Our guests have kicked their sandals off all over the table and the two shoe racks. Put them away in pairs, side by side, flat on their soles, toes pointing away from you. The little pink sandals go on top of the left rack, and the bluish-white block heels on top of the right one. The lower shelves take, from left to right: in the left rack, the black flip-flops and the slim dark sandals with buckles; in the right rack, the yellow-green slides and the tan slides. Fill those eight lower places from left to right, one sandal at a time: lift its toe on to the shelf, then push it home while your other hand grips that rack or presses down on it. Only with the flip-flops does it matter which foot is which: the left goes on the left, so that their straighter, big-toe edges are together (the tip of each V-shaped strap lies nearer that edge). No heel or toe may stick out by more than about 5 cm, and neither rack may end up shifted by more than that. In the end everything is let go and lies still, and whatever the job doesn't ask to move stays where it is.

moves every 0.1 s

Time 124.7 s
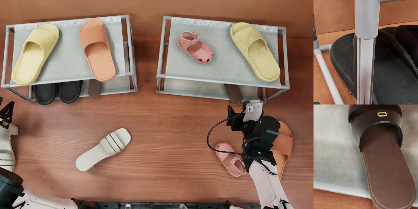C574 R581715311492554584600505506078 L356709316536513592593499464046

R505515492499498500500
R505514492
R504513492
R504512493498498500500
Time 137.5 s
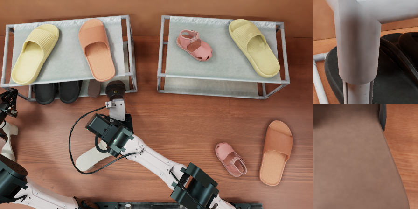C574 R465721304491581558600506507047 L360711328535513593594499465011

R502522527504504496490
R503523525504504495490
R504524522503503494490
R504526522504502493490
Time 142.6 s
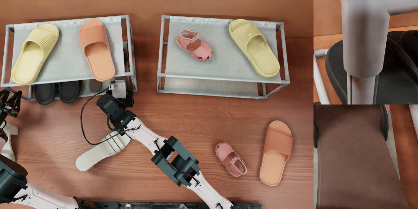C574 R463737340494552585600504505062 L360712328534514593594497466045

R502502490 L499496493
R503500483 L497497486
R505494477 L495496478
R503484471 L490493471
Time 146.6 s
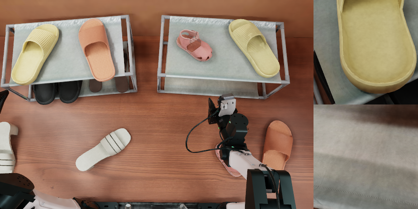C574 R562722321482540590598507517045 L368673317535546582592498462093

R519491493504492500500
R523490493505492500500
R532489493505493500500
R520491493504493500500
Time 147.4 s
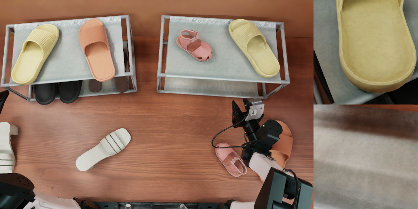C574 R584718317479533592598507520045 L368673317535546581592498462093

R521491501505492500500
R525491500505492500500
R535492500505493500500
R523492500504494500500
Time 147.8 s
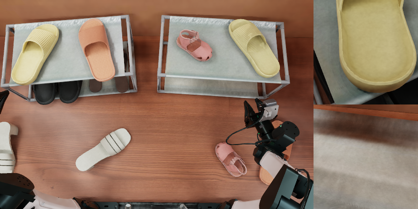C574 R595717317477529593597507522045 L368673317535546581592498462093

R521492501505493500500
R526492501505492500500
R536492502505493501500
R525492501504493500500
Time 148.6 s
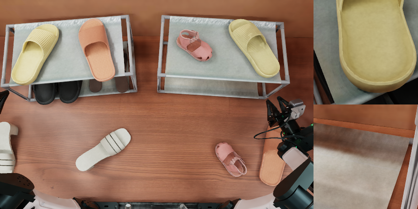C574 R615714318471522593596505528045 L368673317535546581592498462093

R516494501504493500500
R512495502504493501500
R509495503504493500500
R508496503503494500500
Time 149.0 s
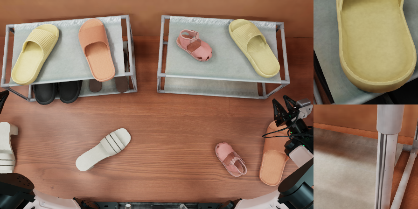C574 R620713319468519593595505532045 L368673317535546581592498462093

R507496502503495500500
R507496502503495500500
R508497502502495501500
R508497502502495501500
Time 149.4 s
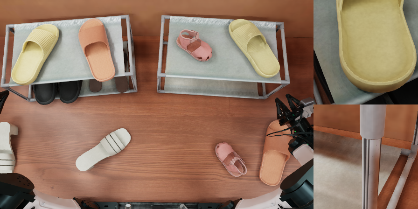C574 R623712320465517592594504535045 L368673317535546581592498462093

R505497501502496500500
R502498500502497500500
R500499500501497500500
hold
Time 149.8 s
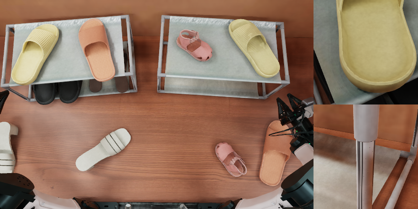C574 R623712320464517592593504536045 L368673317535546581592498462093

hold
hold
hold
hold
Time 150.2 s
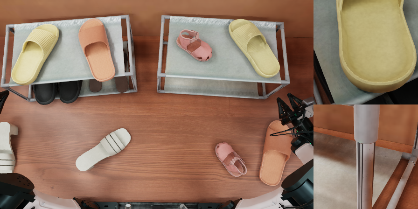C574 R623712320463516591593504537045 L368673317535546581592498462093

hold
hold
hold
hold
L507509509
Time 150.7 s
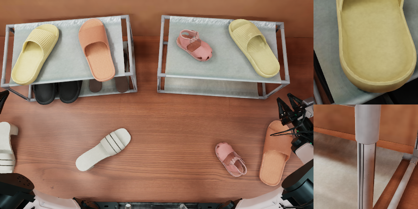C574 R623711320462516591592504538045 L368674317535546582592499462093

L514519518500499500500
L521522520
L519510513498497499500
L512502508499496501500
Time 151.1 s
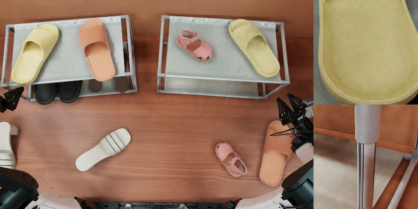C574 R623711320462516591592504538045 L374684324537546581592497460093

L507499505499496502500
L506501505499496501500
L505501504499497501500
L504500502499497502500
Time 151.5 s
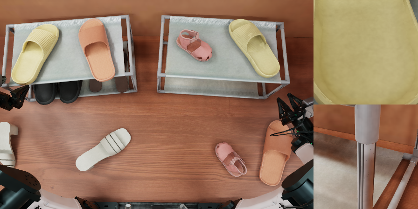C574 R623711320462516591592504538045 L376688327535546581592496462093

L502497501500498503500
L502496501501498503500
L502495502501498503500
L502496501500498502500
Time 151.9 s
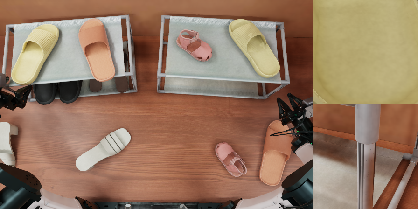C574 R623711320462516591592504538045 L376691328535546582593495463093

L502496502500498503500
L501494501501498503500
L501493500501498503500
L501492498
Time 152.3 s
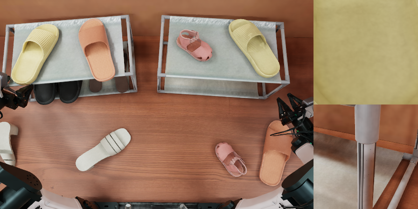C574 R623711320462516591592504538045 L377691328534546582593497463093

L500492498
L500492498
L500492498
L500492498
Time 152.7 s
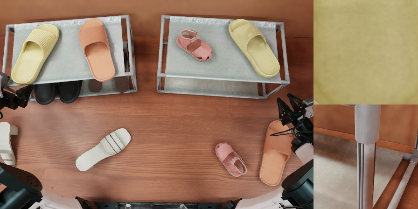C574 R623711320462516591592504538045 L377691328533546582593497464093

L500493499
L500496499
hold
hold
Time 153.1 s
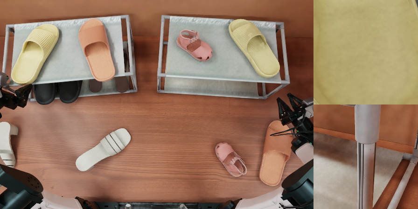C574 R623711320462516591592504538045 L377689328532546583594498465093

hold
R498501507 L502500504
R496502513 L503501508
R494503518 L504501512
R491503521 L503501513
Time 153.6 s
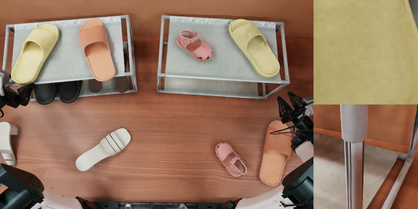C574 R624712322463516592593503537045 L379689330532547582593498464093

R488502521 L501501514
R489502518 L500502515
R492501515 L499503516
R493501514 L498503517
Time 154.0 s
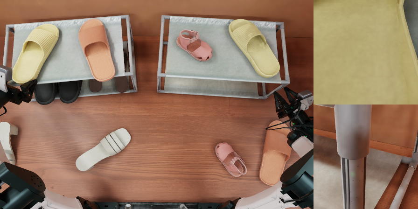C574 R622714327463516591593503537045 L381689332532547582593499464093

R493500512 L498505518
R493500511 L498507518
R494499508 L497510517
R495499506 L495510515
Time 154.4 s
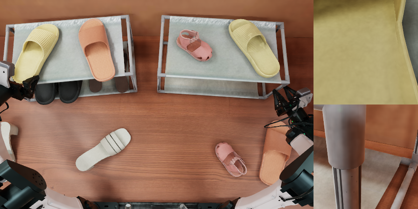C574 R622714329463517592593503537045 L383688336532546583593499464093

R494498505 L494509512
R494498505 L494509510
R494498505 L493509508
R494498504 L493509508
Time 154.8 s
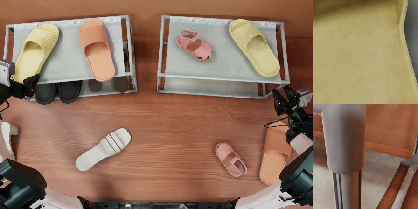C574 R622714330463516592593503537045 L383688337532546583593499464093

R495499503501500501460 L492509504500500499472
R498500502501500501460 L493508498499500499472
R498502500499500502479 L495507496499500499486
R499503499499500500489 L496507497
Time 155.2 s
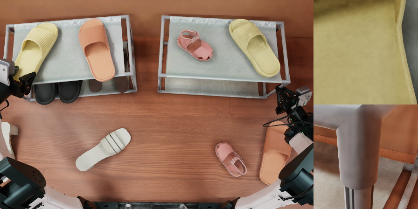C574 R621713331463515592593503537012 L382688338533546583593499464065

R499503499500500500489 L496502497
R499503499500500500489 L496497497
R499503499 L495490498
R499503499 L495485499
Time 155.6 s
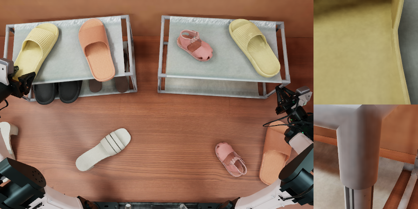C574 R621713331463515592593503537012 L382686337533547582593497464065

R499503499 L494486499
R499503499 L495489499
R499503499 L495491498
R499503499 L495491498
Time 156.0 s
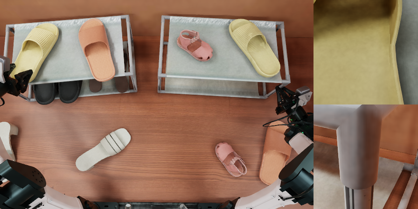C574 R621713331463515592593503537012 L382682337533546582593497464065

R499503499 L495492499
R499503499 L495492499
R499503499 L495491499
R499503499 L495494499
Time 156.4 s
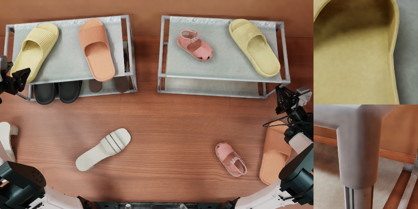C574 R621713331463515592593503537012 L382679337533546582593498464065

R499502499 L495498499
R499502499 L495501499
R499502499 L495503498
R499502499 L495503498
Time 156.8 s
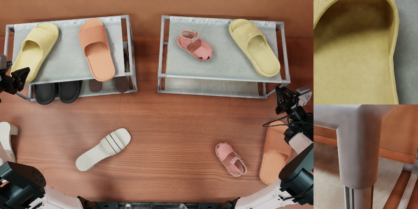C574 R621713331463515592593503537012 L382678337533546582593498464065

R499502499 L496502498
R500502499 L496501498
R500502499 L496500499
R500502499 L498499499
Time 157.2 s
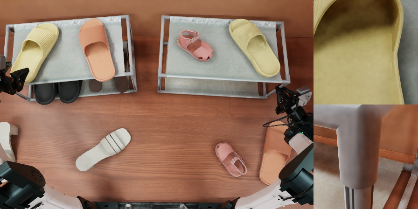C574 R621713331463515592593503537012 L381679337532547582593498464065

hold
hold
hold
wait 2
L493497487499501500528
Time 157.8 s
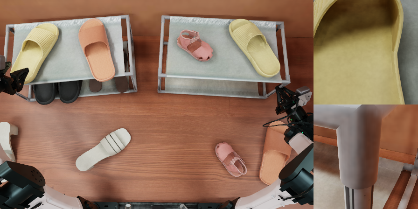C574 R621713331463515592593503537012 L381679336533547582593497464073

L485493475499501500528
L478488470502502502513
L482487479503502503500
L489488484504504503500
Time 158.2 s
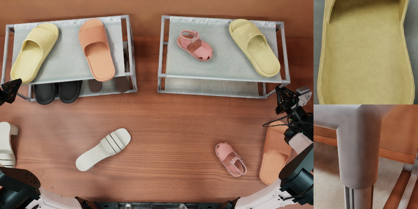C574 R621713331463515592593503537012 L374677327533548581593495465092

L493491487503504503500
L492494486502503502500
L494496491502502502500
L495496493502502502500
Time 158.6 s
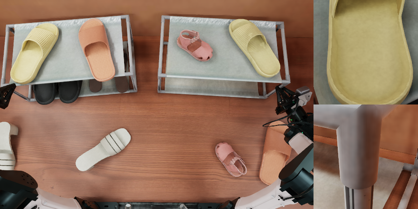C574 R621713331463515592593503537012 L372675323534548581593496463092

L497496494
L495496493
L495497494
L495497494
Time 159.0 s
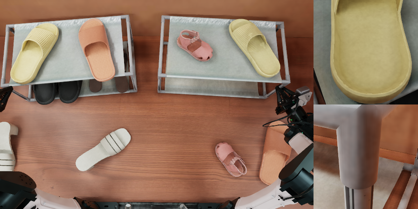C574 R621713331463515592593503537012 L370674320535547581593497462092

L496498494
L496497494
L497498497
L499498500
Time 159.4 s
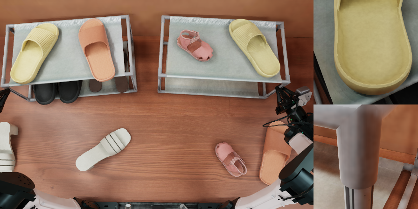C574 R621713331463515592593503537012 L369673318534547581593497462092

hold
hold
hold
L506511510
L511520518
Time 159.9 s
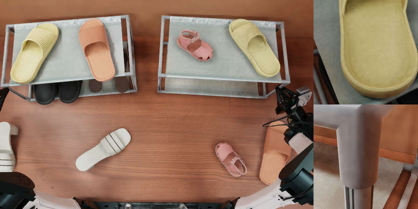C574 R621713331463515592593504537012 L367674320533546582593502462092

L517529521499501497500
L521523517497501496500
L518518513497500497500
L513517510497499498500
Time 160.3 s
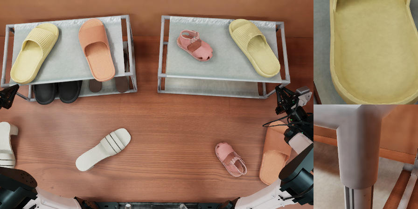C574 R621713331463515592593504537012 L371681325535545582592501460092

L512517509497498498500
L512513507497499498500
L512512505497499498500
L510510505
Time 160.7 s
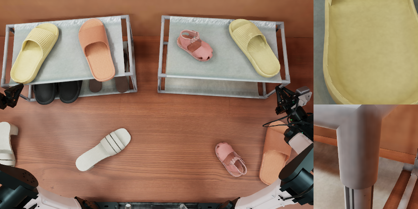C574 R621713331463515592593504537012 L372685327535545582592500461092

L510512504497499499500
L510511504
L510512504
L509511504
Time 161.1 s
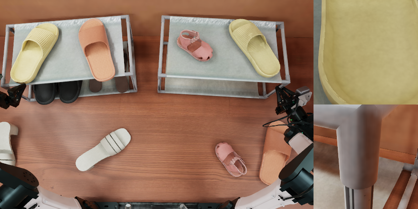C574 R621713331463515592593504537012 L372687328535545582592500461092

L509509503
L509507503
L508507502
L508506502
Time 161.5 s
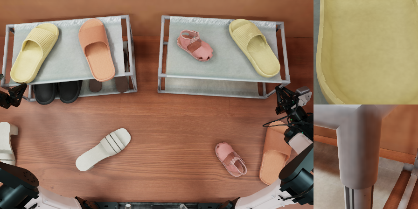C574 R621713331463515592593504537012 L373688329535545582592500461092

L508506502
L508506502
L507504501
L503500500
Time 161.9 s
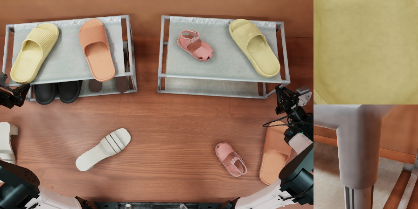C574 R621713331463515592593504537012 L375691329536547581592497461092

L501497499
L501495499
L501495499
L501494500
